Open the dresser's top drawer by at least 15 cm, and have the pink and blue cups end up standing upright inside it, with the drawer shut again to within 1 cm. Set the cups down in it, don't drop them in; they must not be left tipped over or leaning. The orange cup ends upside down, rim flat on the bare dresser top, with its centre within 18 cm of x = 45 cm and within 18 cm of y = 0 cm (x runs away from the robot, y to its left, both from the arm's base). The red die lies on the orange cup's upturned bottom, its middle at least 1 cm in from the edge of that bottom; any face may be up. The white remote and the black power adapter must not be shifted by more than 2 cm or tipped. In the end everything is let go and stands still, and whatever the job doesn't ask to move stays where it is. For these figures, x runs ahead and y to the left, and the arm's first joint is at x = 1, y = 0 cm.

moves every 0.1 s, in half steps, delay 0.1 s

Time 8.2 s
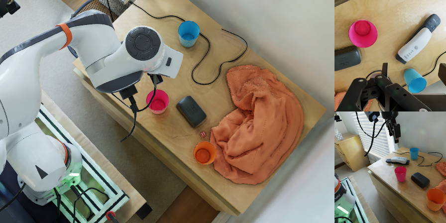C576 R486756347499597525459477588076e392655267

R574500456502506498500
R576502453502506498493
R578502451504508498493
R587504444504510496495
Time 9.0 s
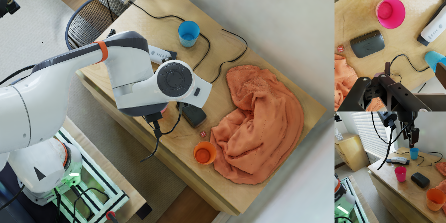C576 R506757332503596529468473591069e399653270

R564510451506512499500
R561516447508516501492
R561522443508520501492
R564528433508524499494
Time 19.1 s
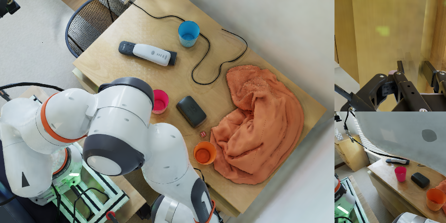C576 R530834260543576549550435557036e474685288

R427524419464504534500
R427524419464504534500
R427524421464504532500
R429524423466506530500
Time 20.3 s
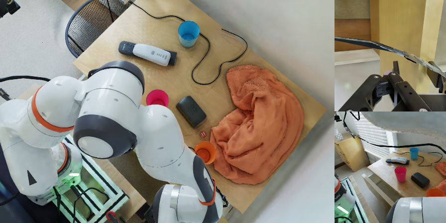C576 R521832248524593528561463570048e470681295

R503466512496504504510
R499468510
R499468510
R497472508
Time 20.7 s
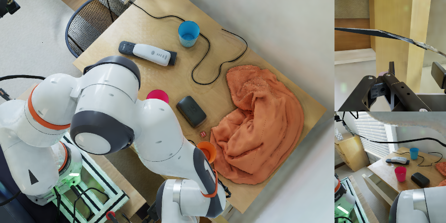C576 R523830250523593527562464570059e468680297

R493474505
R492478501
R490478499
R488480499
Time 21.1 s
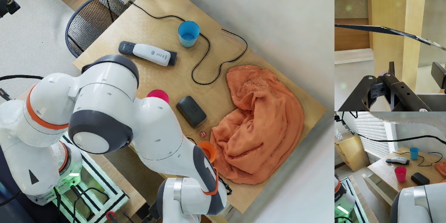C576 R524829251523593527562464570059e467679297

R488480499
R490480499
R490480499
R490480499
R490480499
R490480499
R492480503
R494486503
R494492503
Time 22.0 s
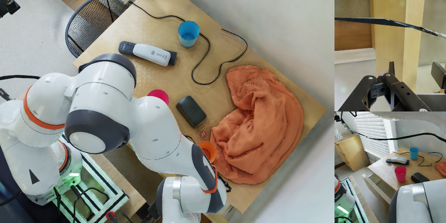C576 R523827251523594525563466570059e466677297

R496496502
R496500500
hold
hold
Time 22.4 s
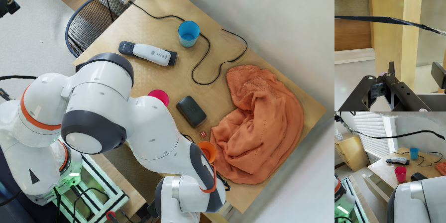C576 R523827251523594526563466570059e465676297

hold
R496518514
R493536527
R494550530
R497562526
R497566508
R497568492496498500500
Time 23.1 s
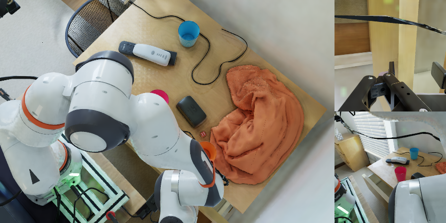C576 R521831256522594526564465569059e466678298

R493556473494498501500
R491542461494498499500
R487528454
R484520452494498499500
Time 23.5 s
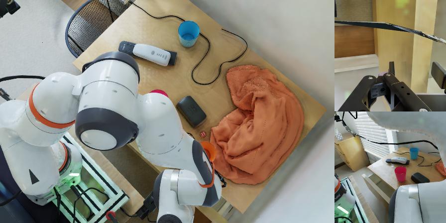C576 R518836255520595525564468570059e469681299

R471516442492498501500
R455514424487500507500
R437512406485500510500
R424510392480500514500
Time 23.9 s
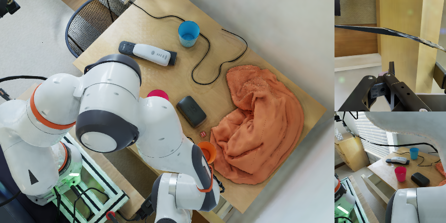C576 R515836251519595524564470570059e469681298

R417510385478500514500
R415510383478500516500
R426510397480498514500
R438510412482498512500
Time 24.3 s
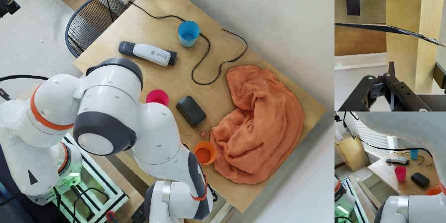C576 R506836240514598517566479572059e470681297

R459512435487498509500
R477512455491496505500
R500508482494496503500
R516502502496496502500
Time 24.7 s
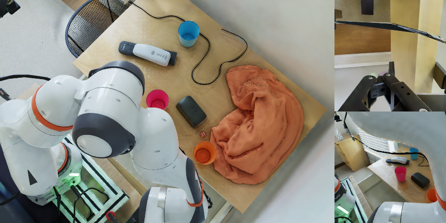C576 R500835234510599512567484572059e470681296

R517480510
R516460520500498498500
R506438537509498491500
R492422553516500484500
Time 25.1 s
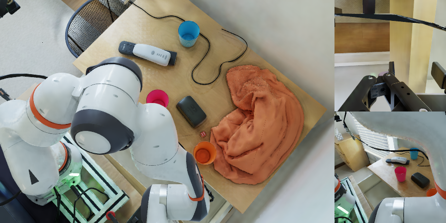C576 R502833235509599511566486574059e468679297

R487436545516502484500
R490456533514502488500
R496474518509500491500
R499488506503498494500
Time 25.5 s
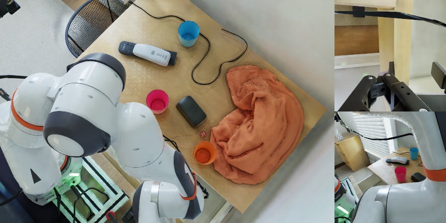C576 R500825241514598517566478571059e460671295

R502494500
R502498496
R503498494
R503498494
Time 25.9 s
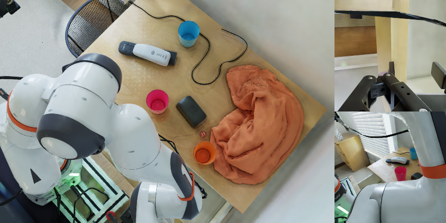C576 R500824242515597518567476571059e458669294

R505498495
R505498495
R505498495
R505498495
R505498495
R504498496
R504498496
R504498496
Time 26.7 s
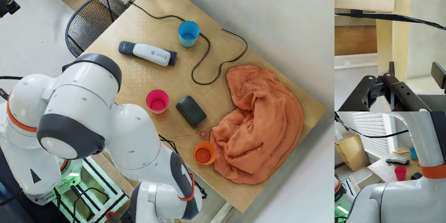C576 R500824241515597517565477572059e458669294

R504498498
R504498498
R499490526505496493500
R495484556510492487500
R492480568512492485500
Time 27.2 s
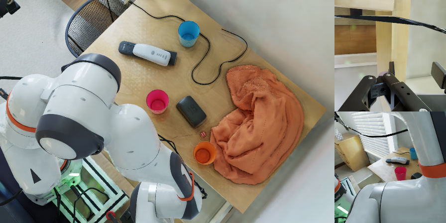C576 R500824242516597518564476573059e457668293

R492474586514490482489
R491470594515488480489
R490466602515488478493
R492472582512492481500
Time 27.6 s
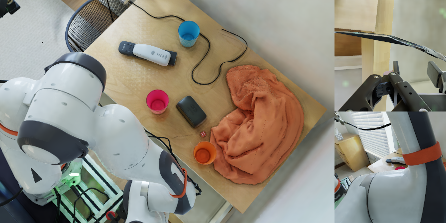C576 R499821253522594525557467575048e450664291

R496466582510490481495
R502460583510486481494
R506454589511482479500
R505460573508486483500
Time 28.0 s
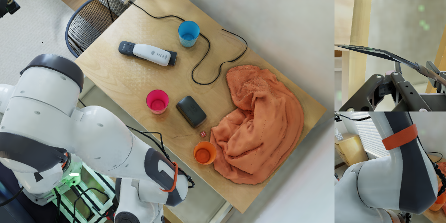C576 R498817265527591532548458577043e441659287

R516442584506480483500
R527424598506472481500
R543404612502462480500
R553388617502458480500
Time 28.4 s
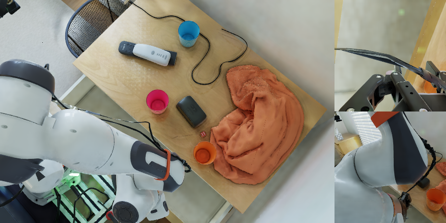C576 R500810277530587538534453582043e430655281

R553380617500456484500
R549380617498456486500
R518394619486462496500
R492408620479466506500
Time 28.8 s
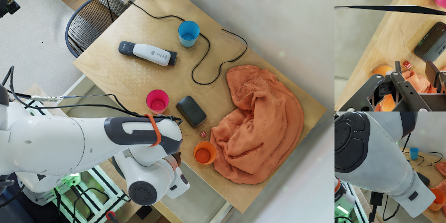C576 R509793295527586544507453588043e415653273

R457440604472480515500
R432470585467490522500
R424494560473498527500
R418508545472502529500
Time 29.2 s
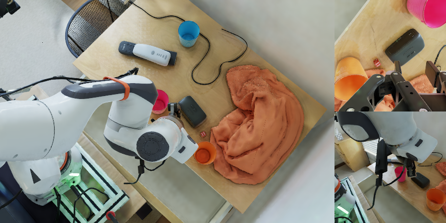C576 R507781311519592534495466594043e403653274

R422512533474506531500
R426514529476506529500
R433514524479506528500
R448514514485506522500
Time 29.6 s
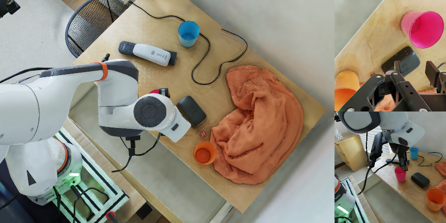C576 R498781318511597522497478598043e397653277

R459520505490506519500
R466526502492506517500
R468532500492506517500
R468536500492506519500
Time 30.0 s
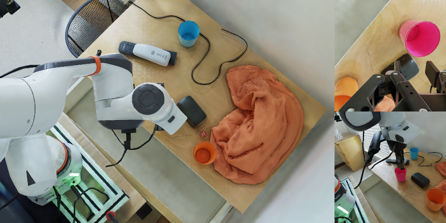C576 R495782320509598518498482598043e396653278

R470538500492506519500
R472538501490504517500
R473540503490504517500
R476536501492504515500
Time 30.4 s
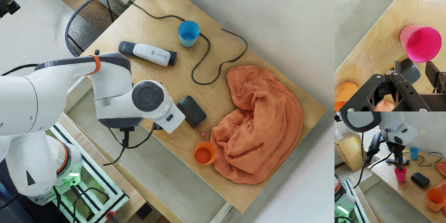C576 R493784321506598516499484599043e397653279

R480530500494506515500
R484526498494506513500
R486522498495506511500
R486520498495504511500
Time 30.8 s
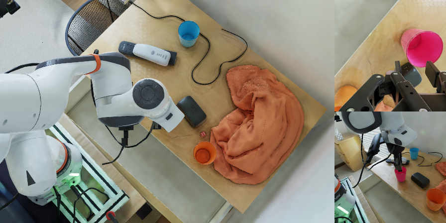C576 R492785321505599515500485599043e398652280

R486520498495504511500
R486520498495504511500
R486520498497504512500
R486520498497506512500
R486520498497506512500
R486520498497506512500
R486520498497504512500
R486520498497504512500
R488518499497504512500
